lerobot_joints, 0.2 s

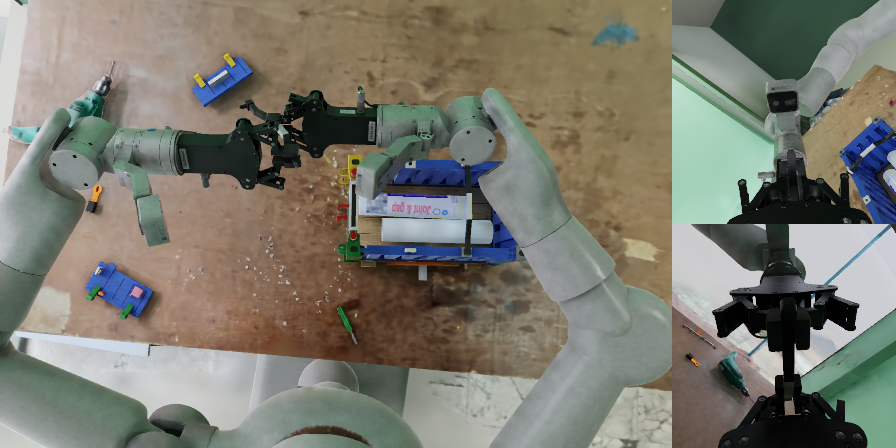R joints 101 23 -95 -67 66 -33 44, 466 146 450, -13 99 -4, 66 11 75, 8. L joints -116 68 105 -94 -75 -34 -51, 414 114 501, 13 -99 5, -66 -12 -74, 8. Camera 265 32 1150, 12 2 -99, 16 -99 0
{"right_j1.pos": 100.7, "right_j2.pos": 22.7, "right_j3.pos": -95.2, "right_j4.pos": -67.4, "right_j5.pos": 65.8, "right_j6.pos": -33.1, "right_j7.pos": 44.0, "right_grip.pos": 11, "left_j1.pos": -116.1, "left_j2.pos": 68.1, "left_j3.pos": 105.5, "left_j4.pos": -94.4, "left_j5.pos": -74.8, "left_j6.pos": -33.6, "left_j7.pos": -50.8, "left_grip.pos": 11}

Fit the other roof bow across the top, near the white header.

{"right_j1.pos": 100.7, "right_j2.pos": 22.7, "right_j3.pos": -95.2, "right_j4.pos": -67.4, "right_j5.pos": 65.8, "right_j6.pos": -33.1, "right_j7.pos": 44.0, "right_grip.pos": 0, "left_j1.pos": -116.1, "left_j2.pos": 68.1, "left_j3.pos": 105.5, "left_j4.pos": -94.4, "left_j5.pos": -74.8, "left_j6.pos": -33.6, "left_j7.pos": -50.8, "left_grip.pos": 0}
